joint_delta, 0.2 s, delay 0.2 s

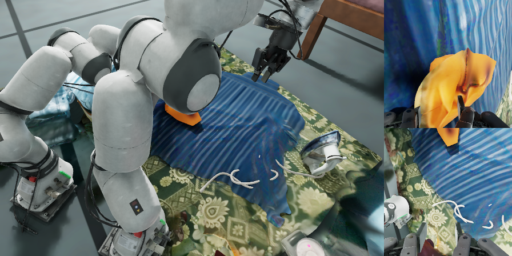R joints -30 15 4 -78 2 71 -74, 474 -454 431, -31 21 -92, 67 -64 -38, 46. L joints -27 57 25 -77 -62 95 50, 608 -36 43, -37 -61 -70, -35 -60 72, 50. Camera -140 -482 881, 57 26 -78, 41 -91 0

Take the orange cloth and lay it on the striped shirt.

R500500500500500500500499 L531488507533523457486499
